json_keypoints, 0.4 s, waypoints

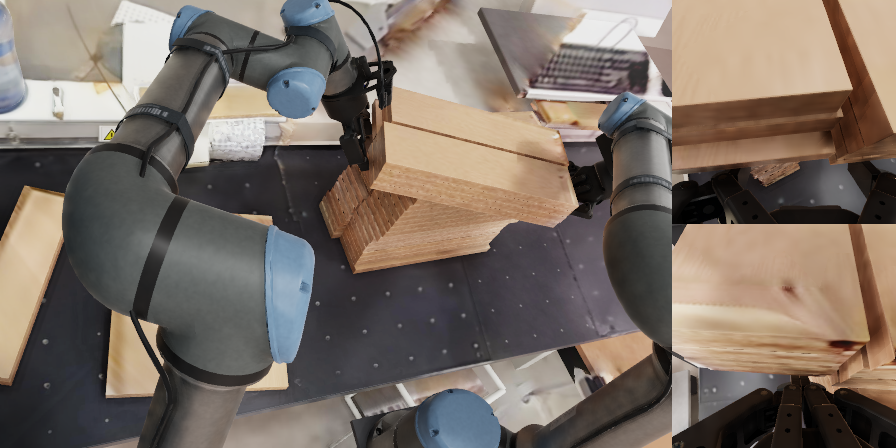R 355 -622 278, 14 62 -77, 97 -23 0, 1. L 497 -287 268, -25 -58 -78, -92 39 0, 86. Camera -100 216 1007, 47 -41 -78, -27 -91 32
{"right": {"points": [337.7, -695.9, 370.4, 344.7, -619.3, 277.6, 365.5, -624.2, 277.6]}, "left": {"points": [526.0, -217.5, 361.4, 447.5, -266.9, 268.5, 545.6, -307.8, 268.3]}}

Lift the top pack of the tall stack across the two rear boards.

{"right": {"points": [338.3, -693.4, 382.8, 345.3, -617.4, 289.6, 366.0, -622.3, 289.7]}, "left": {"points": [524.9, -221.7, 377.7, 446.5, -270.6, 284.6, 544.3, -311.8, 284.3]}}
